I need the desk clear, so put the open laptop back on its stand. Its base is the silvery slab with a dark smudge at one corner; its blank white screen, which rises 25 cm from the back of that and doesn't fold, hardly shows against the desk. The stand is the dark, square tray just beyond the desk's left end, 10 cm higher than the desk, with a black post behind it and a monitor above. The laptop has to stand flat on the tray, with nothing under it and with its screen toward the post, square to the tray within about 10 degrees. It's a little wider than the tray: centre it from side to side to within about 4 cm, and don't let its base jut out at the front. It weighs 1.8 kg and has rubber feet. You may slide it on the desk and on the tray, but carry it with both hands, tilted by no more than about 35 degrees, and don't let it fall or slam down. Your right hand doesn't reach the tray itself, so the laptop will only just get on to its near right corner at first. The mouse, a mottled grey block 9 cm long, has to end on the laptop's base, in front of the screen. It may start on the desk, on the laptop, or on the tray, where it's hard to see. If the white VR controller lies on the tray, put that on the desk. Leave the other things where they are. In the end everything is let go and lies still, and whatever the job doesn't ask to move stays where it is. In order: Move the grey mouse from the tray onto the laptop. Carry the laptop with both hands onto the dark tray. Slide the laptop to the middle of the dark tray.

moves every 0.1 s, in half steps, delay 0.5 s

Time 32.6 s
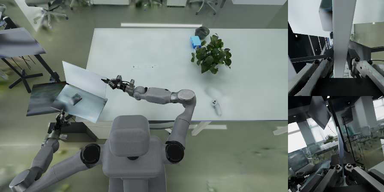C562 R417746418406486530527523594008e568727366 L337791381505503600484599497023e355727243

R416520478499498504493 L409496485500496506490e489512526
R435528481 L430506489e488512527
R447530483500498503493 L443510490501498504490
R467530488 L466516498
R480532492 L480520500
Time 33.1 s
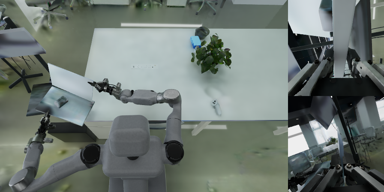C562 R393748414406482529524524594007e548735371 L311789374503504600479598496023e354727246

R489528492 L490518502
R491524492 L493514502
R493518493 L494506503
R496512493 L497502503
R496510493501500499535 L497498503
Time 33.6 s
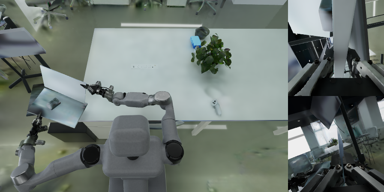C562 R382753412406479528523525594007e537740370 L300792372502504600477597497023e351729253

R496510493501500499535 L499498504
R494516492500500497529 L499498504
R499528501500502494511 L499498504
R501526504
R501518504
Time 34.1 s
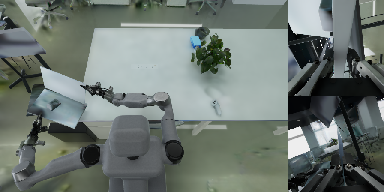C562 R382754412407478529523525594012e535742370 L299794372502504600476597496023e351729255

R500510503
R501506501
R523508494 L499508499500500497490
R544512486 L499514499500500494490
R573518482 L496520499500500492490
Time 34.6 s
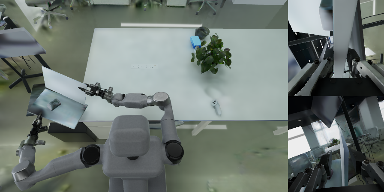C562 R381755410406479528523524594041e536742370 L299794372502504600476597497024e350729256

R591520474 L496526499501500487490
R601524473 L496528499501500484490
R601524470 L496530499498502484490
R583520474 L497528497500502486490
R565514482 L499526499501502487490
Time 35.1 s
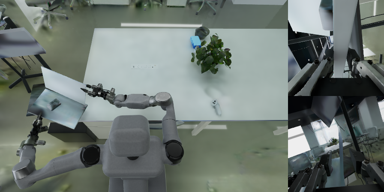C562 R389757408406479528523524594041e543742369 L298795372502503600480598498024e350730259

R534506491 L499522499500500489490
R511502497 L499518499500500492490
L501514499
L501510499500500497490
L501508499499500499527
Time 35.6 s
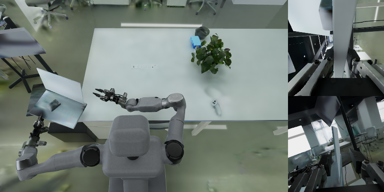C562 R410762402406480528523524594041e561742367 L297801372502501600493600499024e348732266

L501506499499502499527
L501506499499502499523
L501520493494500500508
L504524490493500499500
L506516494
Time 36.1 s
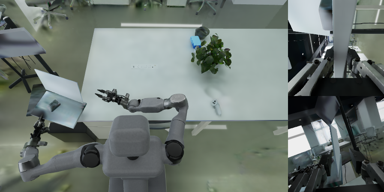C562 R411762401406480528523524594041e564742367 L297803372502499600498600501026e349737265

L501508499
L501506499
L500504475
L501502453
L516502437
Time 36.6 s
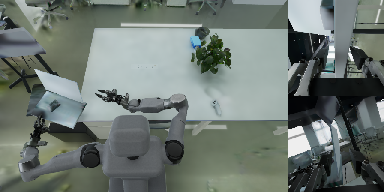C562 R411762401406480528523524594041e564742367 L297803372502499600499600501049e349737264

L533500431
L568508432e516468437
L591508437497502500500e529478403
L608494446
L622490459503504497500
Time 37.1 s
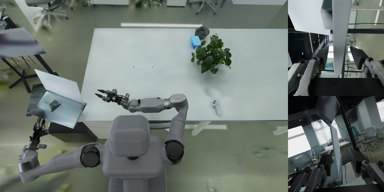C562 R411762401406480528523524594041e564742367 L297803364501499600498600501049e350734260

L631494462501504496500e548486410
L628496459e555494406
L624490461
L628492465503504497500
L614498471e547498443
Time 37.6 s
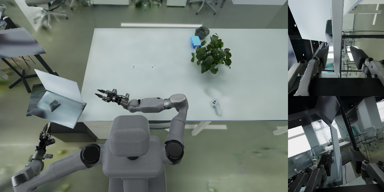C562 R411762401406480528523524594041e564742367 L320804348503501600497600499049e355726244

L597500477e550506442
L565494496
L545496510
L523496511
L510498504
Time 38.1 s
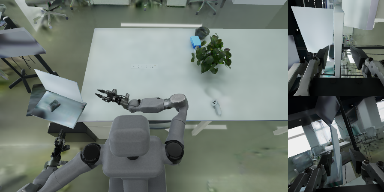C562 R411762401406480528523524594041e564742367 L351805337505501600497600499049e365723228

hold
hold
hold
L500500517
L501500534500502500500
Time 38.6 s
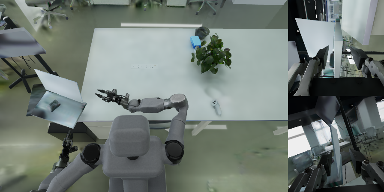C562 R411762401406480528523524594041e564742367 L360804338505500600498600500049e370724222

L501496551
L500496558503504500500
L502496555503506500500
L499498547
L498500526500502500460
L499498510500502500460
L499500501500500500461
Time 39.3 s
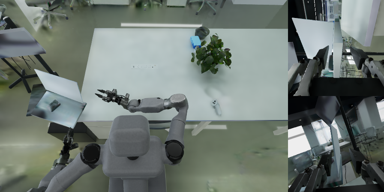C562 R411762401406480528523524594041e564742367 L360804346506500600499600500049e368726225

L499500501500500500477
L499500501500500500477
L499500501500500500477
L499492501497500500490
L500484503494500503490
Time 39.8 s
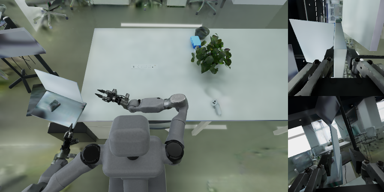C562 R411762401406480528523524594041e564742367 L360804352508500600498600500023e366728228

L509480511496496501490
L516480518496492501490e519496477
L529484528500486500490e518512478
L537488536503482500490
L543488542503482497490
L545488543503484497490
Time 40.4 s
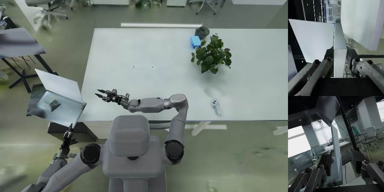C562 R411762401406480528523524594041e564742367 L361802352507504600497600497024e366726227

L543488544504484499490
L543488544504484499490
L541488550504484499490
L539488552504484499490
L534486555503486500490
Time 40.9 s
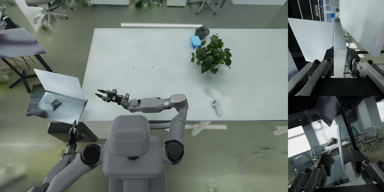C562 R411762401406480528523524594041e564742367 L368802360491505599497600494024e368732225

L527486556503486500490e524592512
L518486559504486499490e536602509
L505484558504484499490
L490484557504486501490
L481486554504486501490e532578525
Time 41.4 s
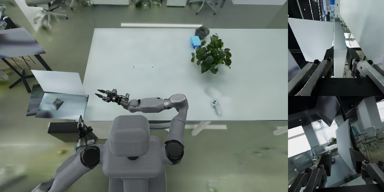C562 R411762401406480528523524594041e564742367 L376802371475505597498600494024e369747229

L467488549504488501490e541572515
L458488543504490499490
L447490538503492503490
L443490534503494503490e526538511
L443490531e537540502
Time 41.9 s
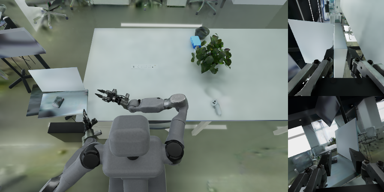C562 R411762401406480528523524594041e564742367 L378802384464506593499600494024e373766235

L441490524501494501490
L449490515501494501490
L462490511e528526499
L475490506e531526497
L480492500
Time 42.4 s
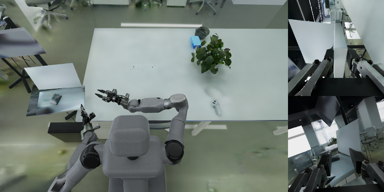C562 R411762401406480528523524594041e564742367 L369802394461505592500600495024e379777238

L483490498
L484490499
L484492499
L484492499
L484490499
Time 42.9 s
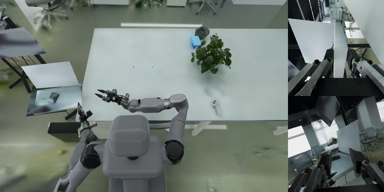C562 R411762401406480528523524594041e564742367 L364802396461505592500600494024e384783239

L486490497
L486490497
L486490497
L486490497
L486490497
L486490497
L482492505
L476492510501494501490
L466492520501492501490e527536521
L460492528503490503490e534546528
L450490529503490500490
L443490528501492501490
L438490518e507518521
L434492511501498501490e510514513
L431490500501502501490
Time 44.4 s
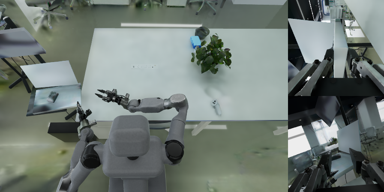C562 R411762401406480528523524594041e564742367 L361802400458505591500600495024e386786242

L428490492501502501490
L430492483501504504490
L436494477503506503490
L450500480504502504490
L462506485506498503490
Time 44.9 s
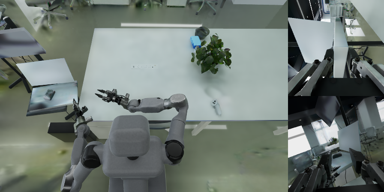C562 R411762401406480528523524594041e564742367 L350802405459505591501600495024e387790246

L477508492506498503490
L483508495504498501490
L484504496503496500527
L486500497501496501527
L491500497500498500524
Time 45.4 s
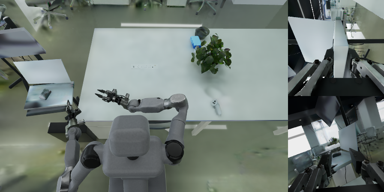C562 R411762401406480528523524594041e564742367 L341803402465503593499600497023e385787244

L501500499500500500509
L501500499
hold
hold
hold
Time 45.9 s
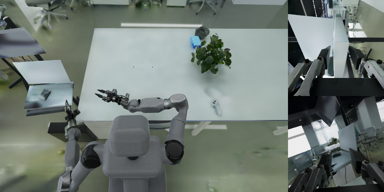C562 R411762401406480528523524594041e564742367 L338804402463500593499600499048e385787244

L511500474
L522500449
L530502426
L535498414
L532500420
L528500433
L516498463
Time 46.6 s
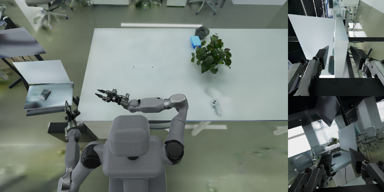C562 R411762401406480528523524594041e564742367 L340804396463500593499600499049e388785239

L505500489
hold
hold
hold
hold
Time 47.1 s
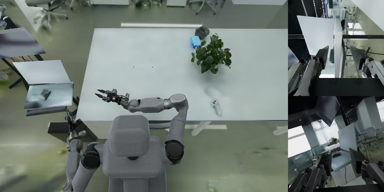C562 R411762401406480528523524594041e564742367 L347804379463501593499600499049e395779226

hold
hold
hold
hold
hold
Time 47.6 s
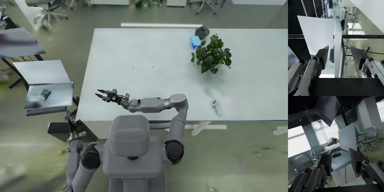C562 R411762401406480528523524594041e564742367 L347804379463500593499600499049e395778225

hold
hold
hold
hold
hold
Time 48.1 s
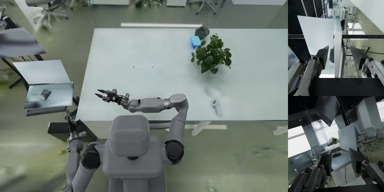C562 R411762401406480528523524594041e564742367 L347804379463500593499600499049e395778225

done
